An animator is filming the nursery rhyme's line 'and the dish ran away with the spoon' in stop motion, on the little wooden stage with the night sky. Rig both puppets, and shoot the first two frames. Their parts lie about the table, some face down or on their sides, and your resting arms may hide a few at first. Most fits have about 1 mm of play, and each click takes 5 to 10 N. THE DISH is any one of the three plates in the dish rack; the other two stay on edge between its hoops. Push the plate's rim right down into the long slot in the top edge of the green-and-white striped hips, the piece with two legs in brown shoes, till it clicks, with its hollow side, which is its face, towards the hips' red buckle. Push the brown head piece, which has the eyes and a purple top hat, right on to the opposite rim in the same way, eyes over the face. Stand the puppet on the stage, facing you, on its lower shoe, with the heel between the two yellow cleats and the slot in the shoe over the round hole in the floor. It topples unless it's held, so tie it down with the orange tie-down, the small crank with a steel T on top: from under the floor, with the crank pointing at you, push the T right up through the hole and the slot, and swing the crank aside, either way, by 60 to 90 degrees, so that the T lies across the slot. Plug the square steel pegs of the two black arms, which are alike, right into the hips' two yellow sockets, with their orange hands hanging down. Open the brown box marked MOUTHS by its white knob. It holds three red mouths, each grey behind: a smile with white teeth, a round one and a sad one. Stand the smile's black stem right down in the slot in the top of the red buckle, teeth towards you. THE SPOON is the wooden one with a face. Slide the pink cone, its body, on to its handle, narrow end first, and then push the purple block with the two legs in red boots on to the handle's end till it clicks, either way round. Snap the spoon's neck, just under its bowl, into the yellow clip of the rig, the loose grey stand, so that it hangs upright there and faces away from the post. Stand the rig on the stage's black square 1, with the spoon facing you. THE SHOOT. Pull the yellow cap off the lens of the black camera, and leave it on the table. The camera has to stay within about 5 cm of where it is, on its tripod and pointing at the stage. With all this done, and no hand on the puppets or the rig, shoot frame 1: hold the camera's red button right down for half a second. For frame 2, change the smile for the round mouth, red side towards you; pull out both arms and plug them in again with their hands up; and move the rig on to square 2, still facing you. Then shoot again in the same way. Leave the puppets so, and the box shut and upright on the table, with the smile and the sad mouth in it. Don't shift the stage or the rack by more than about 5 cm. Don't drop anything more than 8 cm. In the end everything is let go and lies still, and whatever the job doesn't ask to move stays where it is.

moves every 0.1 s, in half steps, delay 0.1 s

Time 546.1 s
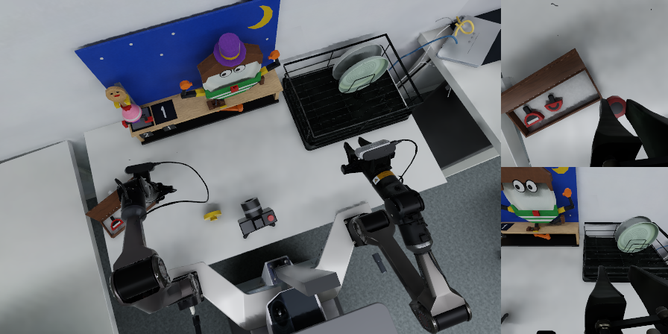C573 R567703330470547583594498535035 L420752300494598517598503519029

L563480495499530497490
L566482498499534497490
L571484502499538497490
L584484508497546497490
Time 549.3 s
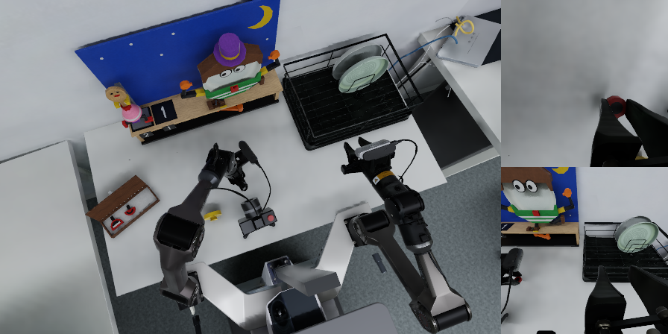C573 R567703330470547583594498535035 L484761320513599509557500418029

L508492507
L508492507
L507494505
L504496501
hold
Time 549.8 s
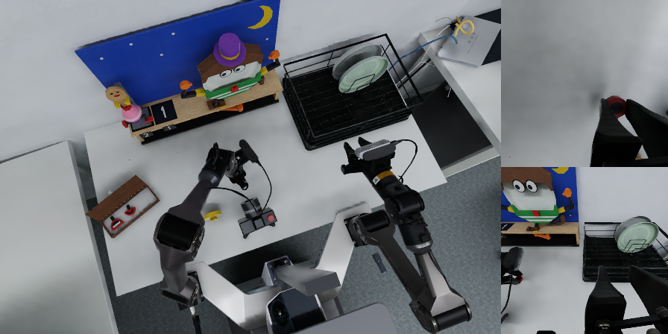C573 R567703330470547583594498535035 L485760321514598510557500418029

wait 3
L500512500
L500522500
L500526500
L501528498500498500490
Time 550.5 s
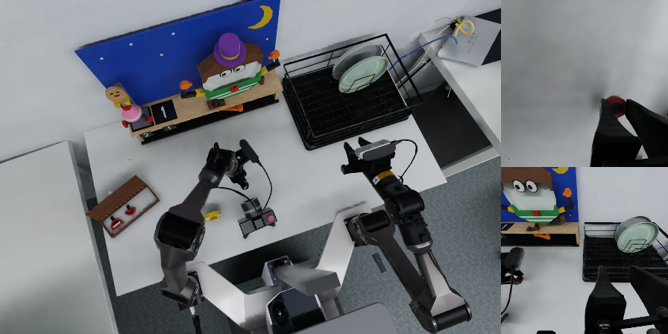C573 R567703330470547583594498535035 L485762321515598510557500418029

L499526496
L499526496
L499520496
L498520495
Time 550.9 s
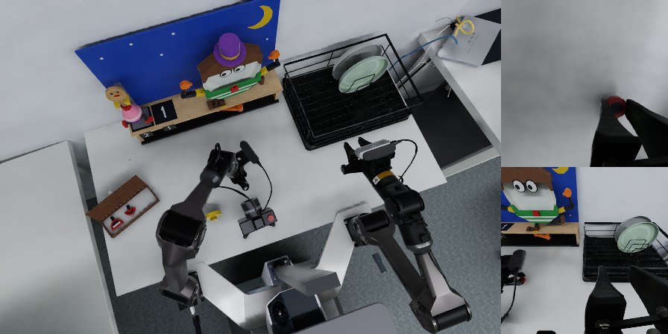C573 R567703330470547583594498535035 L486765321515598511557500418029

L498520495
L498518495
L498512495
L498508495
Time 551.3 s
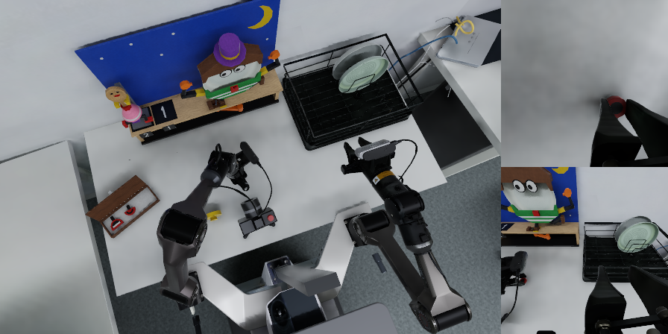C573 R567703330470547583594498535035 L486766321515598511558500418029

L498508495
L498506495
L498506495
L497506497
L499504497
hold
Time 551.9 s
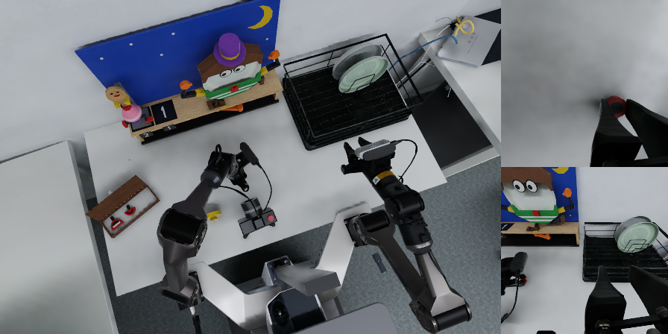C573 R567703330470547583594498535035 L485767321515598510558500418029

hold
hold
hold
R477516500498486493519 L500500500500500500526
R454530499496472488519 L500500500500500500526
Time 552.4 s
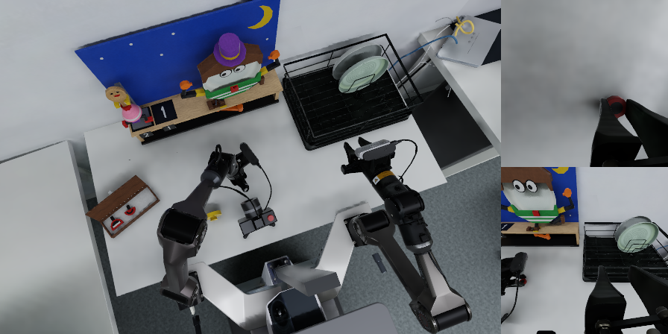C573 R567703330470547583594498535043 L485767321515598510558500418032

R434542496494460481511 L497472497500500500522
R427548496493456478500 L492446493
R425550495493456478500 L481430487504494499500
R425550497493456478500 L472424482507490498500
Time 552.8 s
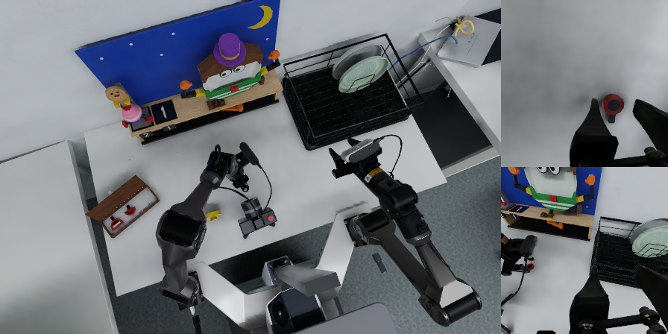C573 R557709329457553573583490556054 L485762320515598511558500418053

R425550495492456480500 L463436479513482498500
R425550495495456479500 L454450473513478498500
R426550493495456479500 L452458475516476497500
R426550493495456479500 L452458479520474497500
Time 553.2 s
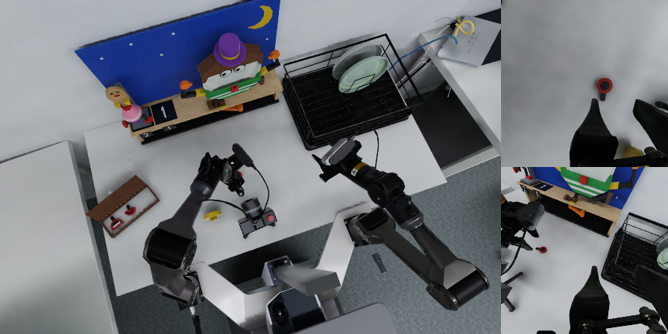C573 R545717328448562559565484574054 L480754315516597518566504425053

R426550493495454479500 L452458481523474495500
R424544494494454481500 L452458481523474495500
R423538496496456482500 L452456481522472497500
R423538496496456482500 L450454480522472497500
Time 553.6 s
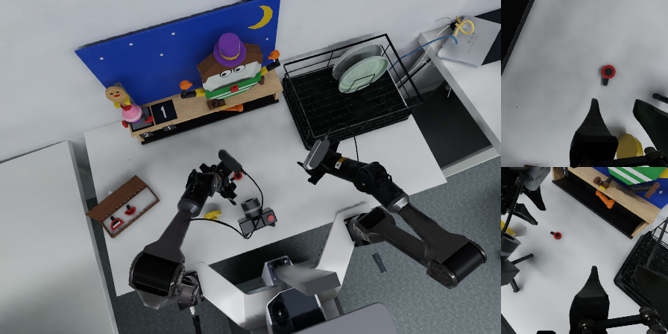C573 R534726327443571542542482589054 L474748310515594531576509435053

R425538495496456482500 L443448474527468497500
R427538496496456482500 L437444469530466493500
R447526494496468488500 L452456479523472495500
R449530488494468487500 L452454481523472495500
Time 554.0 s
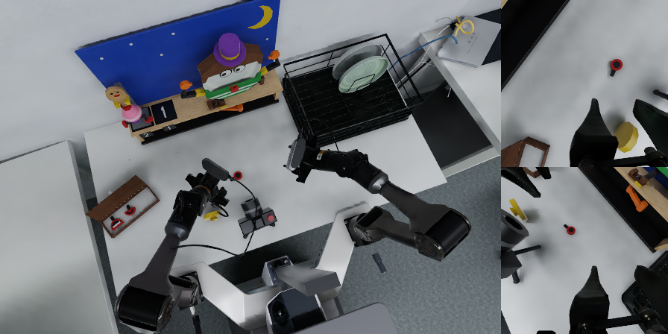C573 R524732328443577529523481595054 L467742306512589543585513449053

R443534486493466485500 L447448475525470496500
R451528487494470487500 L452456479522474497500
R450530487494468487500 L449454476523472495500
R445534487495464485500 L444450472525468494500
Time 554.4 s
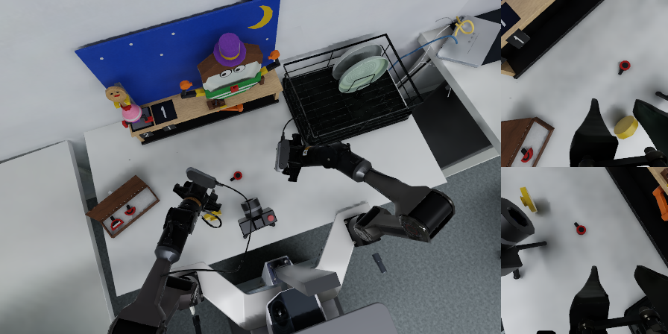C573 R517737327445581518506482598054 L460735301507584554592516463053

R453528488494470487500 L453456477523474495500
R450530485493468485500 L449454476525472496500
R446534483493464483500 L444448472525470496500
R456530487495468485500 L453456477522474497500
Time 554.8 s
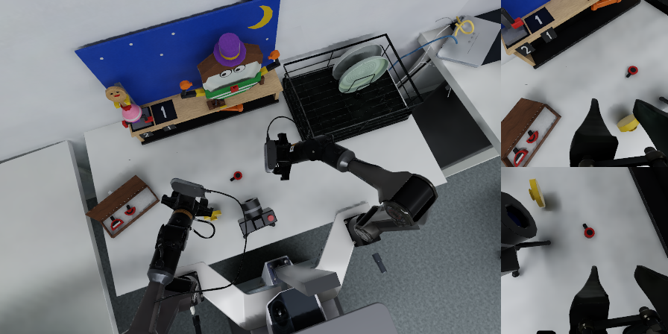C573 R507742326449586506488486598054 L452728296500575566597516482053

R457532485495466483500 L450454472523472495500
R450536485493464483500 L442452465523468495500
R460530486495470485500 L451460470518472496500
R457532485495466483500 L448458467518470496500
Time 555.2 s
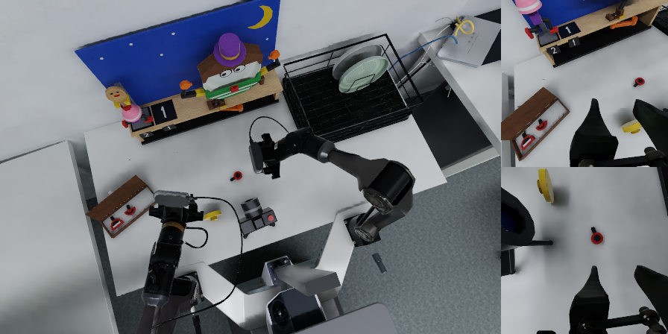C573 R501746326454589497473489596054 L446721292493567574599514496053

R453534483493462483500 L441456462520468497500
R460528486495468485500 L448462467518472498500
R464530483495468483500 L450462468518472498500
R465530484495470483500 L452462468518472498500
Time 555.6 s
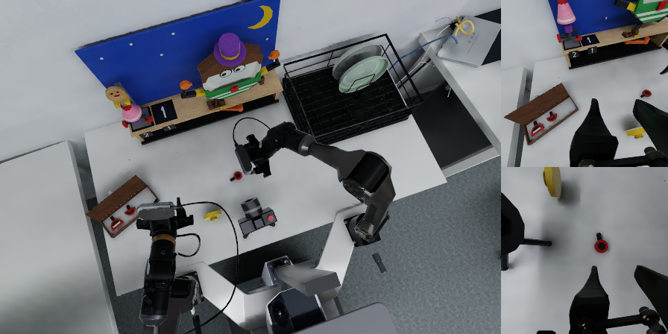C573 R493751326463592488456494589054 L438714287483558580599510514053

R463530485495470483500 L451464466517472495500
R477522486496478488500 L462474474511480498500
R492514487496486492500 L469478479509484499500
R500506487498492495500 L477478481509486499500
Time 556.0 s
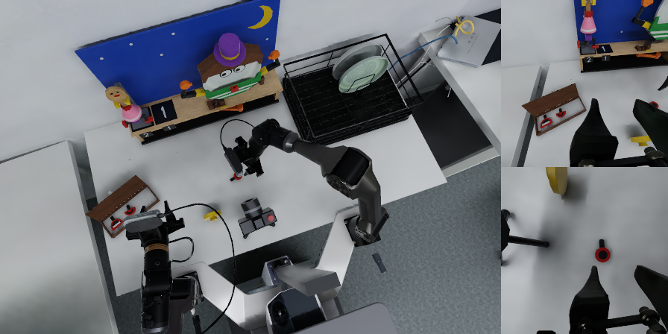C573 R488755325469594483446498584054 L432709283475552581596506526053

R501504490499494496500 L476476483511486500500
R501502492499494497500 L478478484509488499500
R501502492 L479480486509488499500
R501502492 L483480488509490499500
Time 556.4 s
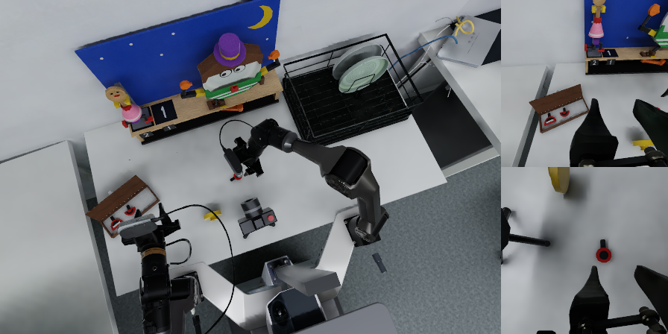C573 R488755325470594482444498583054 L429707281469549582594504533053

R500502494 L485478488508492501500
L485476488508492501500
L488478492508494501500
L491480495506496500500
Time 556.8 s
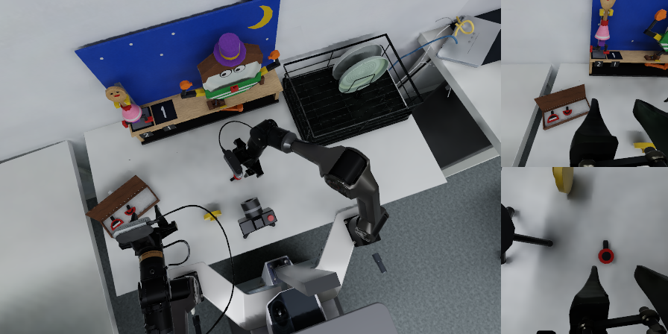C573 R488755324471594481443499582054 L427706279466548581593502537053

L494482498506498502500
L496482501506500502500
L496482501506500502500
L497480501506500502500
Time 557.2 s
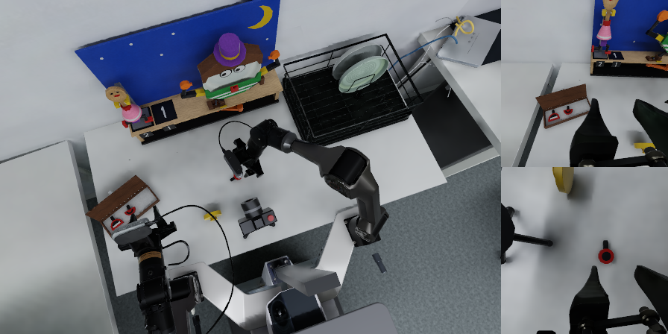C573 R488755324471594481443499582054 L427706279466548581593502538053

L497484501
L498490499
L498496499
hold
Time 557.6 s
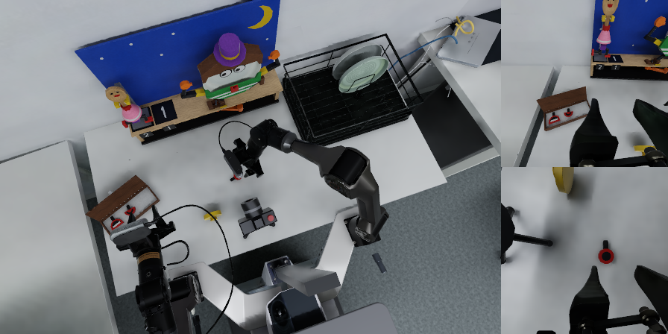C573 R488755324471594481443499582054 L427704279465546582593502538053

hold
hold
hold
hold
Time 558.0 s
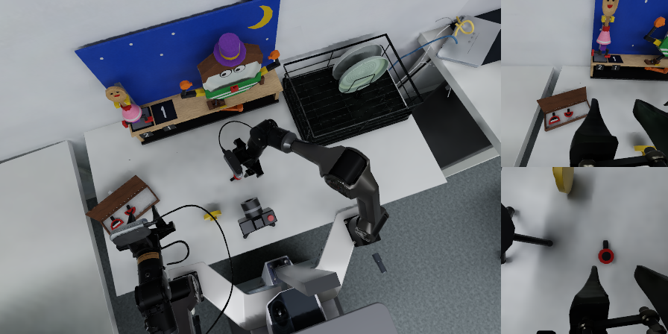C573 R488755324471594481443499582054 L427704279466546582593502538053

hold
hold
hold
hold
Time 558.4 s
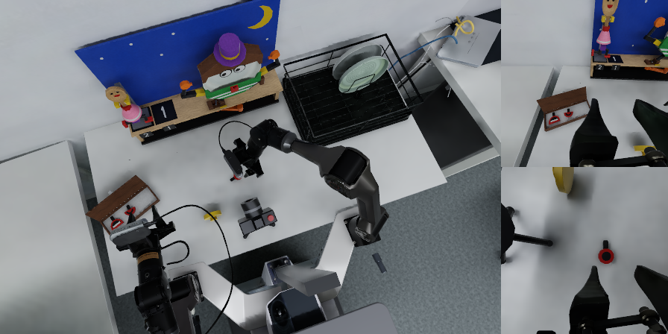C573 R488755324471594481443499582054 L427704279466546582593502538053

hold
hold
hold
hold
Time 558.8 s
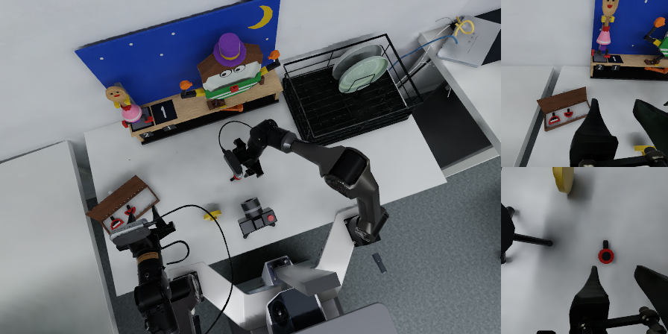C573 R488755324471594481443499582054 L427704279466546582593502538053

hold
R493518495
R488534492502498501500
R486540491
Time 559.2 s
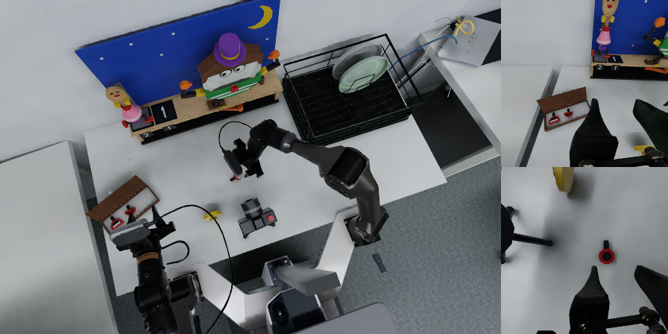C573 R488756323472594481443500582054 L427704279466546582593502538053

R487540489
R491536490
R493530491
R494524494
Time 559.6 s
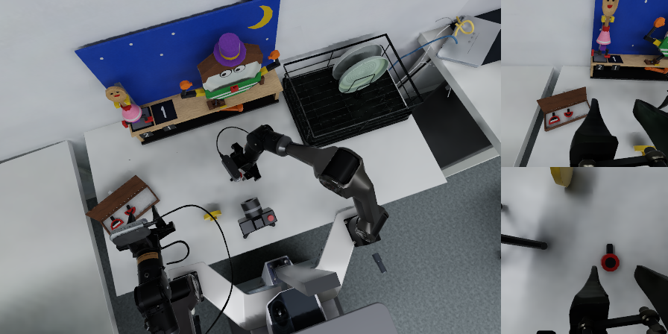C573 R486762322472594482441498581054 L427704279466546582593502538053

R496516494
R496516494
R496518492
R494522492
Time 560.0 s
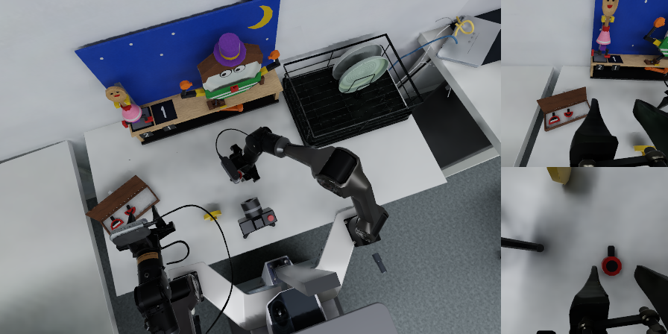C573 R485764322472594482441498581054 L427704279466546582593502538053

R496520492
R498514495
R499508496
R499506496
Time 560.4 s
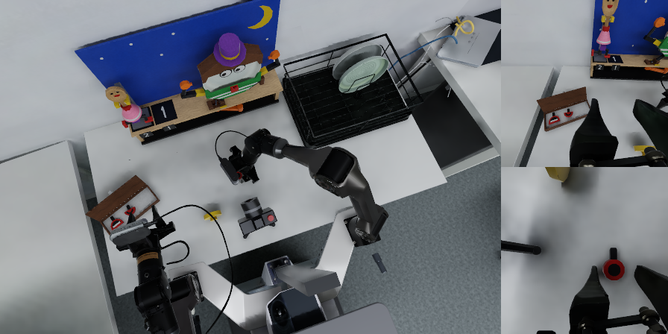C573 R485766321472594481441498581054 L427704279466546582593502538053

R499506496
R501506496
R501504496
hold
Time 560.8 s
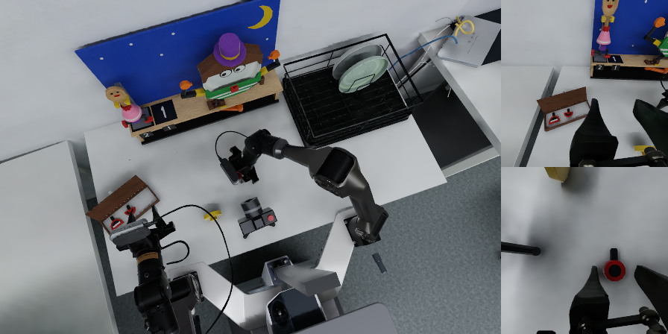C573 R485767321471594481442498581054 L427704279466546582593502538053

hold
hold
hold
R500500500502500501460
R500500500502500501460
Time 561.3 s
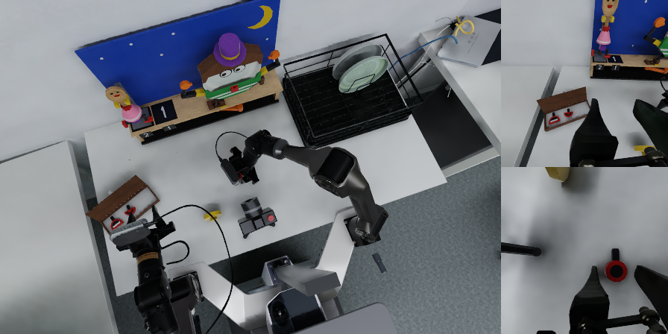C573 R485767321471594481442499582047 L427704279466546582593502538053

R500498500500500500460
R499498502500498500472
R499498502500498500472
R499498502500500500472
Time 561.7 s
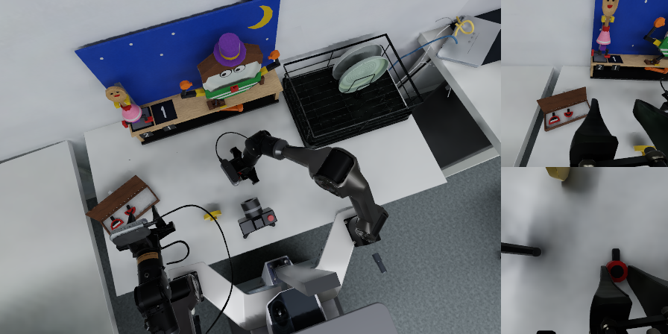C573 R485767321471594481442498581029 L427704279466546582593502538053

hold
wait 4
R501470503503498499490
R502444505505496498490
R506428519519488494490
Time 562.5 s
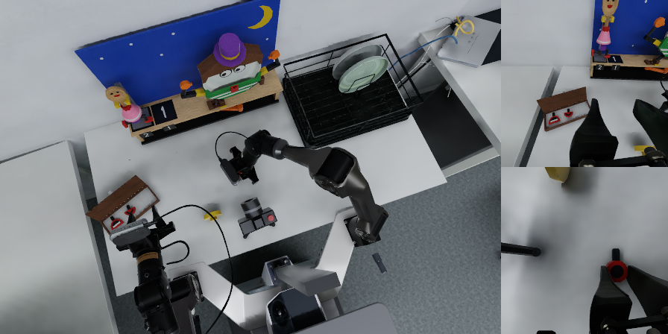C573 R484766321471594482442498581029 L427704279466546582593502538053

R505422534532480492490
R506430542540476489490
R509438548543476487490
R509442548545476486490
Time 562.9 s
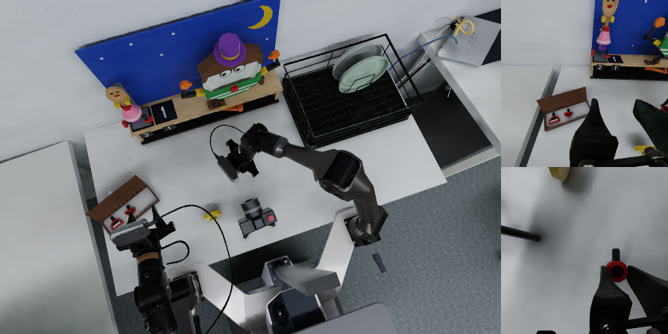C573 R484755326476597494433488573029 L427704279466546582593502538054

R508442549545476486490
R508442549545474486490
R507440551544474488490
R507440551544474488490
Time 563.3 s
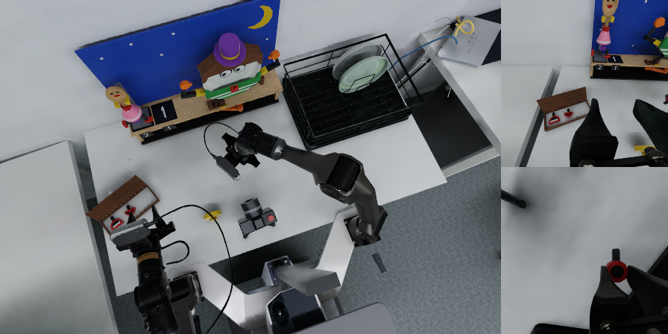C573 R485747334483598514422478559029 L427704279466546582593502538054

R507438551547474487490
R506436551547474487490
R506436551547474487490
R505436553546474489490
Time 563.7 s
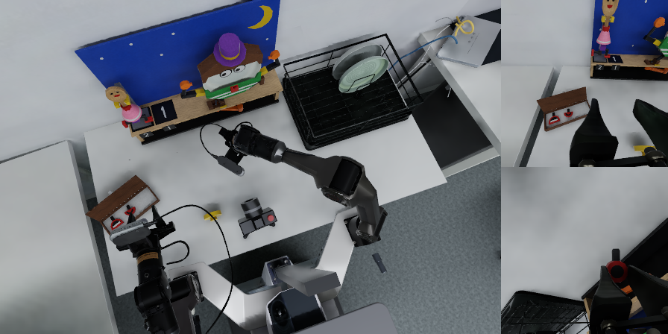C573 R485738343486592537412471538029 L427704279466546582593502538054

R505434553546472489490
R502432554546472489490
R500434553546472489490
R499436551547472487490
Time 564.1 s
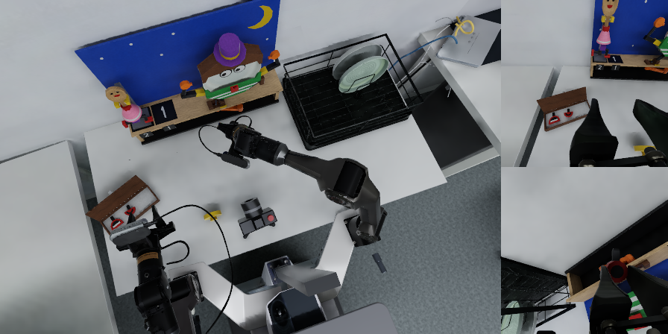C573 R486729351485582555406471518029 L427704279466546582593502538054

R500438549547472487490
R501438547547470487490
R501438547547470487490
R501438547547470487490
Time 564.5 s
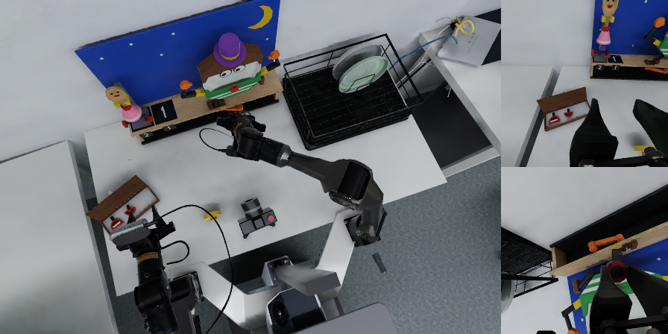C573 R485721358481570569403475499029 L427704279466546582593502538054

R501438547547472487490
R504438550547472487490
R505436553547474487490
R504436554547472487490
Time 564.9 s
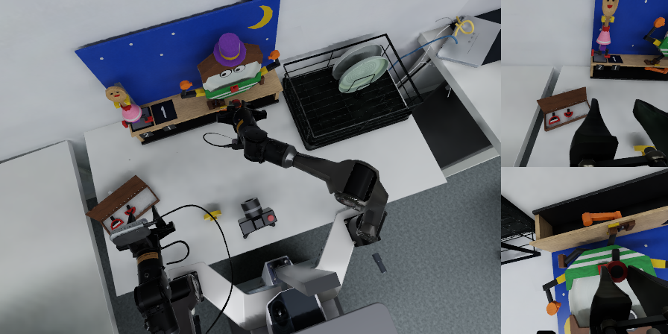C573 R484711366472551581404485476029 L427704279466546582593502538054

R502436554547472487490
R500454542533480490490
R500472532519488494490
R498484523510494497490
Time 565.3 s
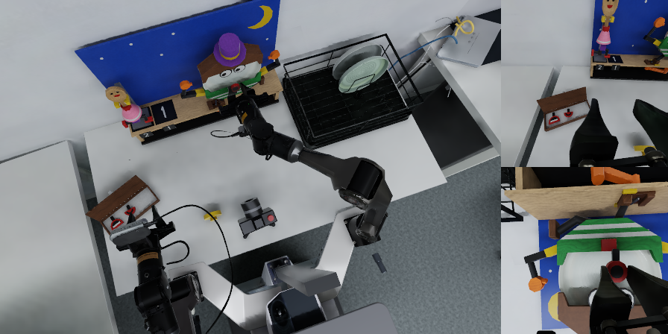C573 R484704373464537586407496463029 L427704279466546582593502538054

R497490520507496498490
R497490522507498498490
R497492522507498498490
R498494516
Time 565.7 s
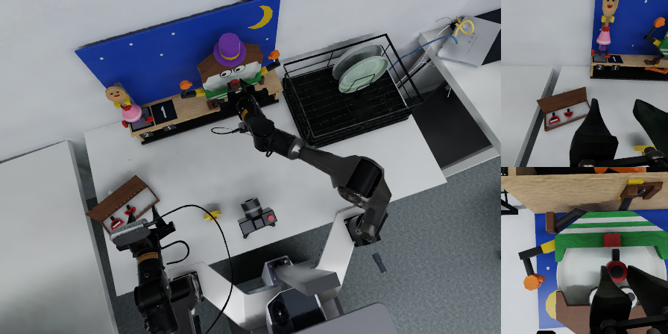C573 R483703375463536586408496462029 L427704279466546582593502538054

R500494513
R501494509
R502496507
R502496507
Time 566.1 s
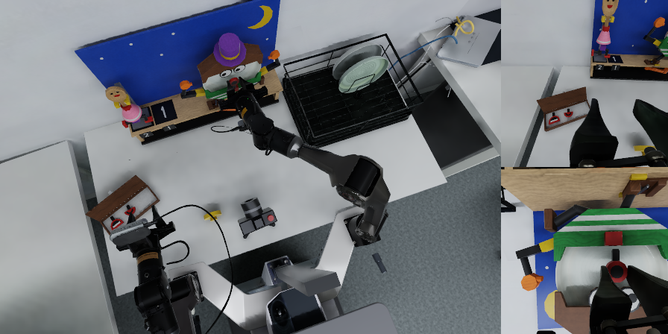C573 R483703376463535586408497462029 L427704279466546582593502538054

R502496507
R501498504
hold
hold
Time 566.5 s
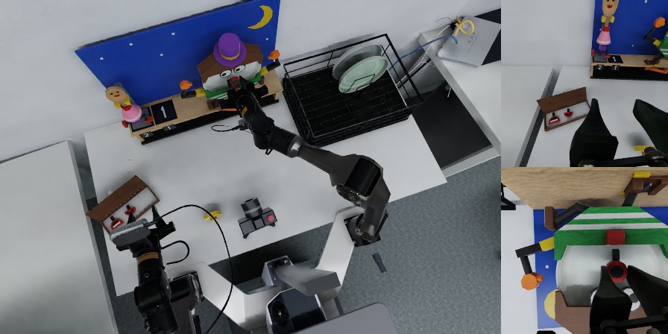C573 R483702377463534586408498461029 L427704279466546582593502538054

hold
hold
R499500502498500499490
R501502504496500499490
R501504503
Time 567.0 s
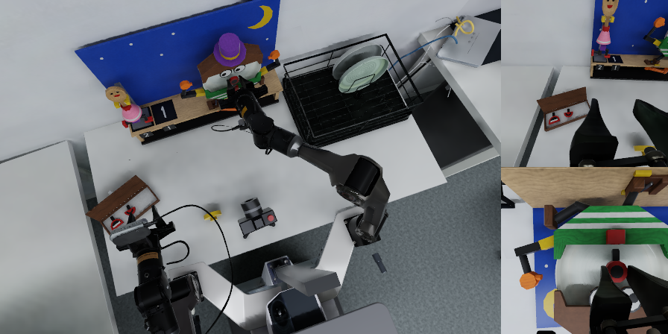C573 R483702377463534586408498461029 L427704279466546582593502538054

R500510500
R501514498
R499516497
R499518497
